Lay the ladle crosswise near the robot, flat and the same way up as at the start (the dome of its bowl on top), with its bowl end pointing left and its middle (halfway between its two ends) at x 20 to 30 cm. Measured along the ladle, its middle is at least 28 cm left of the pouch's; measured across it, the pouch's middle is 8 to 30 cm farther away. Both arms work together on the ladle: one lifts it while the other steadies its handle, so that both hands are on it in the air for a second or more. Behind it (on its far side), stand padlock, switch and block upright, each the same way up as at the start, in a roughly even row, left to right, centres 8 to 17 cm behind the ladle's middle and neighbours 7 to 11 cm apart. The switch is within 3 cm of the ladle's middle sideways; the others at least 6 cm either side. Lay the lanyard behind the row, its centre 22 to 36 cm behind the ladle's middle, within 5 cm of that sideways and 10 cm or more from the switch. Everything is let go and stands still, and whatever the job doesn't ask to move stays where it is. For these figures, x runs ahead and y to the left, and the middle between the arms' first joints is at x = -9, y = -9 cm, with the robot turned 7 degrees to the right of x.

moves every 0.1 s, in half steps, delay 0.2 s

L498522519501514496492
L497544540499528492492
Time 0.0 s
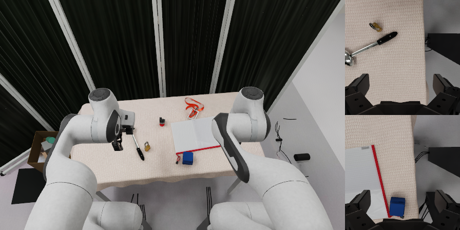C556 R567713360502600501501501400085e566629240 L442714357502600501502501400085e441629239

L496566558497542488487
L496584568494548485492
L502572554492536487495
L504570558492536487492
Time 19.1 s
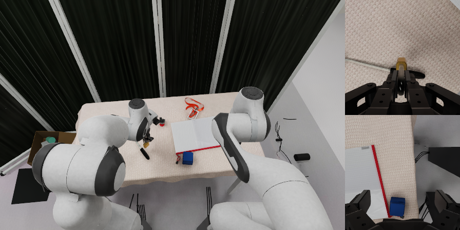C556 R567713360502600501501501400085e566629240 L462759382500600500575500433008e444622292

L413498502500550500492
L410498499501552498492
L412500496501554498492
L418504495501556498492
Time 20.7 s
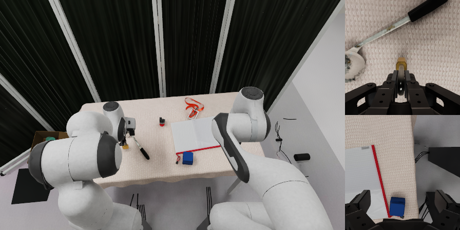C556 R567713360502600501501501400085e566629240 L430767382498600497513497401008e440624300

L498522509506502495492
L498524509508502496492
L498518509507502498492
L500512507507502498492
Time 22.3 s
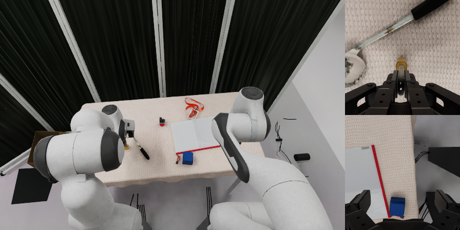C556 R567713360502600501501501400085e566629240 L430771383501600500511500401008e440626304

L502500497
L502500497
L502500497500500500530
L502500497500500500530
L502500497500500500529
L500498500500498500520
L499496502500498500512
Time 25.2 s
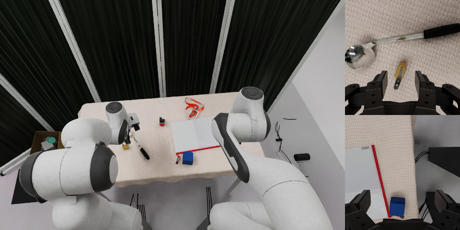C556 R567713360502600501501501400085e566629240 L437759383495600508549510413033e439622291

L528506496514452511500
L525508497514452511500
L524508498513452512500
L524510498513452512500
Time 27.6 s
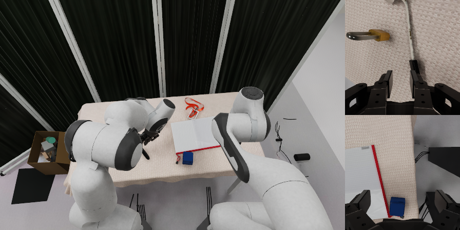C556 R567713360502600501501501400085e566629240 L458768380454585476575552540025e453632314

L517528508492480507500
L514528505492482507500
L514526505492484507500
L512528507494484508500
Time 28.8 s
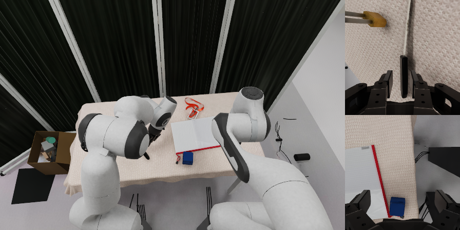C556 R567713360502600501501501400085e566629240 L461774381455582463564558551025e456639324

L503506502
hold
hold
L498496499
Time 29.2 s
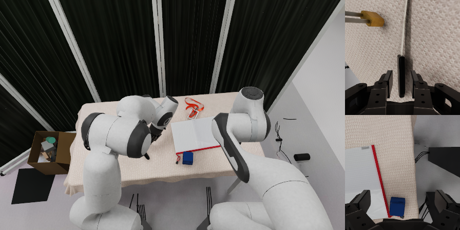C556 R567713360502600501501501400085e566629240 L462775381454581462563559550025e457640326

L498496499
L500496497
L500496497
L500496497
L500496497
L500496497
L490510490
L482520487
L478528483
L479528484
L482532487
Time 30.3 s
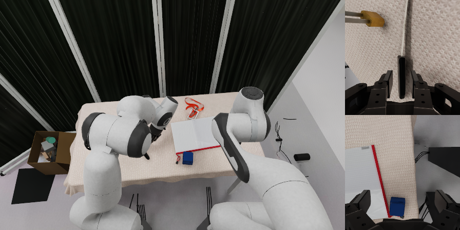C556 R567713360502600501501501400085e566629240 L460776380454580461562560550025e457640326

L486534492
L486534495505502496500
L486534495505502496500
L485536496506502499500
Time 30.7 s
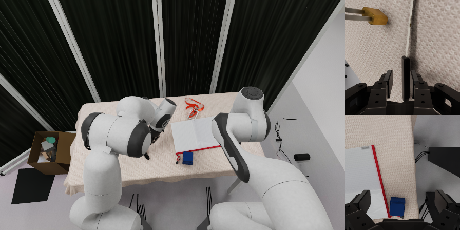C556 R567713360502600501501501400085e566629240 L458778378454580460562560550025e457640326

L485536496506502499500
L487534498506504499500
L489530502506504499500
L490524503506504499500
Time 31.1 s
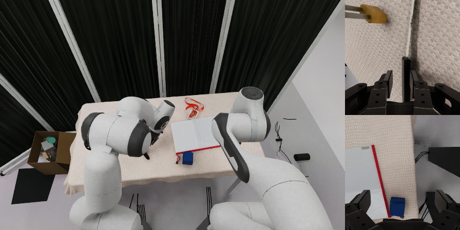C556 R567713360502600501501501400085e566629240 L457780377455580460562560551025e457641326

L491520506506504499500
L492520507506504499500
L492520507506504499500
L491516506
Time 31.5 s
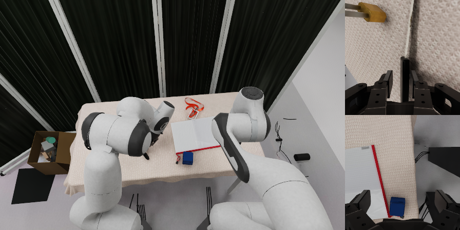C556 R567713360502600501501501400085e566629240 L457781377455580461562560551025e457641327

L493512502503504500475
L496506502501502498475
L499502502500500500479
L502498501500500500487
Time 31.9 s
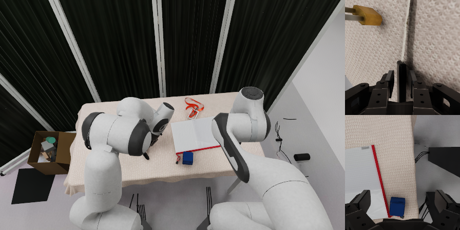C556 R567713360502600501501501400085e566629240 L456783377454581463563559551013e457641327

L502498501500500500487
L502498501500500500487
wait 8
L502490501
L502480501
L500464500
L500446500
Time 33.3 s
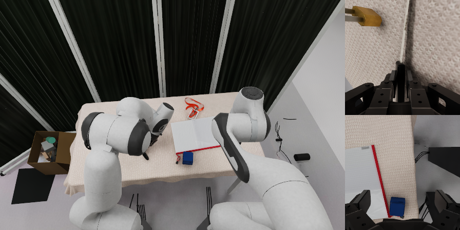C556 R567713360502600501501501400085e566629240 L456783377454581463563559551013e456641327

L497424498
L495410494
L494424491
L495446486
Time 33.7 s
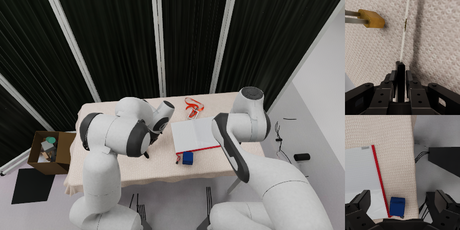C556 R567713360502600501501501400085e566629240 L457778379454581465562558552013e456639325

L496468482494500498490
L496484479492500497490
L497490478491500498490
L497490478492500497490
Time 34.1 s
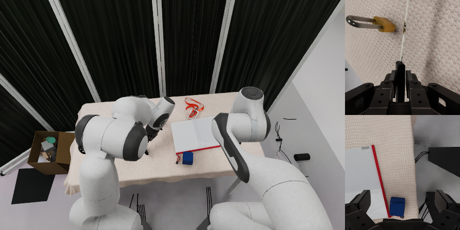C556 R567713360502600501501501400085e566629240 L456772380454582466562558553013e455636321

L499488482492500497490
L500488487
L499490494
L498494499
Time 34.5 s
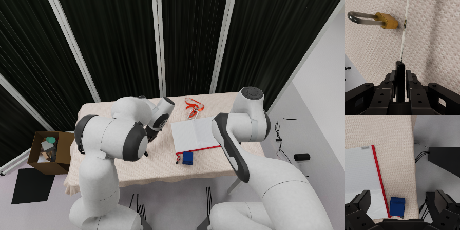C556 R567713360502600501501501400085e566629240 L456772377454581463563559551013e455636321

hold
hold
hold
hold
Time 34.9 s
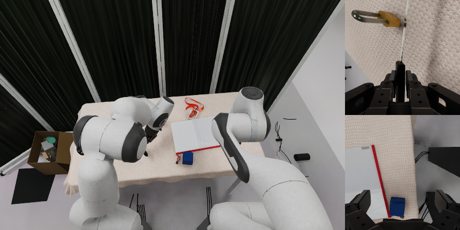C556 R567713360502600501501501400085e566629240 L456770377455581463563559551013e454635320

L500504503
L503502502
L503502502
L503502502
L503502502
R475508513493504500495 L505500504507498490490
R449518527488510499495 L508498503515496484490
R433522535486512499500 L506496505520496477490
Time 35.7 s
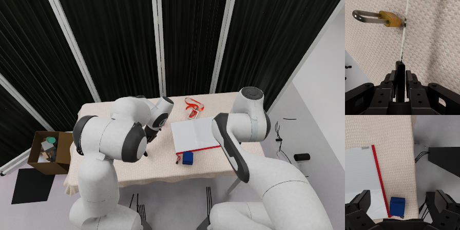C556 R567713360502600501501501400084e565628242 L456770377455581462563559551013e454635319

R416526547480514500493 L502490501522498474490
R408528555479516501493 L500486497522498474490
R404528560476516502495 L501486496523498473490
R424522550479514501500 L499488494519498479490
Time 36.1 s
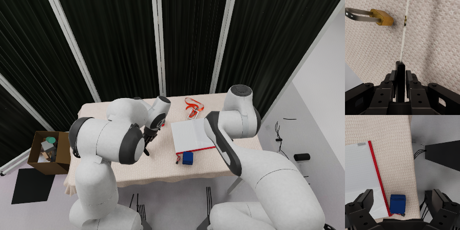C556 R558716363503600495495496400073e564625249 L458771378464588468568548556013e452632316

R423522552479514501494 L502490494520498480490
R420522552478516503494 L504490495521498479490
R409522554478518503495 L505492496524498475490
R422518546480514503500 L502492497519498479490
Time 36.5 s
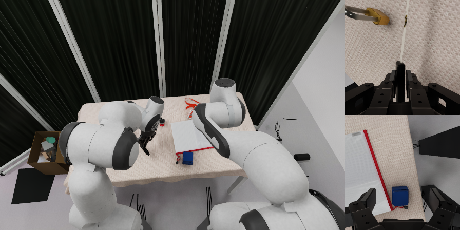C556 R548720369503599487489487401067e563622263 L458769378474593475571536561013e449629310

R419520547479514504493 L501490496520498480490
R417522550478516503493 L501488498521498479490
R409524554476518505494 L504488498524498475490
R422520546479514504500 L502490497520498480490
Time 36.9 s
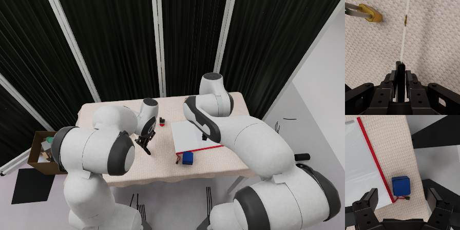C556 R538723374501598479482480404060e562621277 L459769378484597483573523565013e447627305

R418524548479514504494 L501488496522498481490
R414524550478516506494 L502488497522498481490
R406526554476518505495 L504488498524498478490
R421520548479514504500 L501490498521498483490
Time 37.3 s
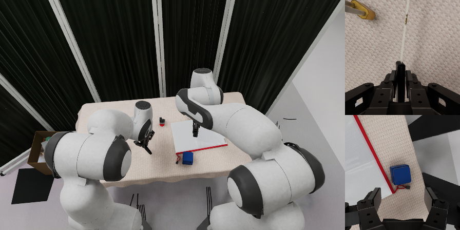C556 R528727379499596471477472407054e560622290 L460768378494599491573510567013e446625301

R417524550479514504493 L500490497521498483490
R414524550478516506493 L500488500522498481490
R406526554478518506494 L503488500526498479490
R421520548481514505500 L498490499522500484490
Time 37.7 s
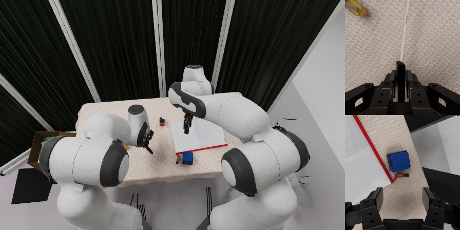C556 R517730384495593464471464411046e558626303 L462767378505600499572497569013e445624297

R417522550481514505494 L500490497522500484490
R413524552478516506494 L504488498522500484490
R403526555477518507495 L510488500526498482490
R418522548481514505500 L508490499522500487490
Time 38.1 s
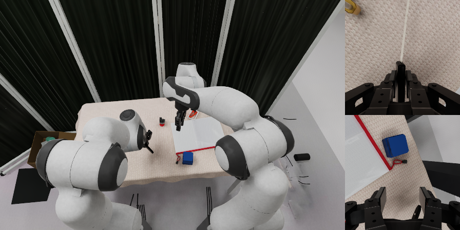C556 R507733389491590457466457417040e556631314 L462767379515599508570483570013e445623295

R417524550480514507500 L510490497522500487490
R413524552480514507500 L508490499522500487490
R405524556478516509500 L507488500524498485490
R420522549482514507500 L503490502520500490490
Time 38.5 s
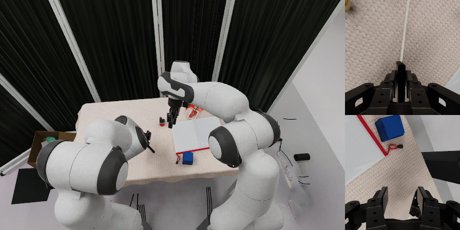C556 R498736394486586451463450422041e554637324 L463766378523596517567472569013e446623294

R417526550481514508500 L502488504520500490490
R412526549480516510500 L502488507524498488490
R404528553477516510500 L503486510525498487490
R419524547481514508500 L502488511521500489490
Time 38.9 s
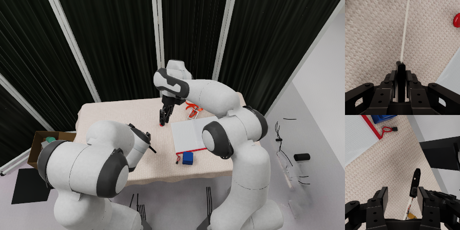C556 R487740400479581446459442429041e550647334 L465766377532591527562458567013e446623293

R416532541481514508500 L506488512520500487490
R411536538481514508500 L509488514521500483490
R405540533480516510500 L509488514523498483490
R418534528483514509500 L506488512519498485490
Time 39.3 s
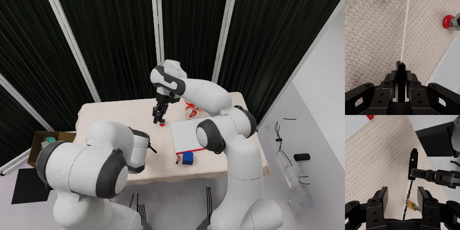C556 R476744404473576441457436437041e547658341 L466765377538585536558448563013e446623292

R430536512486512509500 L503490512518498486490
R443534502486512509500 L500490510517500488490
R454530495488512509500 L497492508516500489490
R456526494490510507500 L495494504514500491490
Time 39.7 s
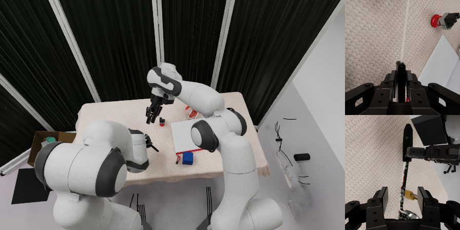C556 R467750405467571437456430444041e544666346 L468764379544579543552438559013e445623292

R462522497492510507500 L493496500512498491490
R464520498494510505500 L494498498510498493490
R467518497496510505500 L494498495508500493490
R470518497496508505500 L495498496506500495490
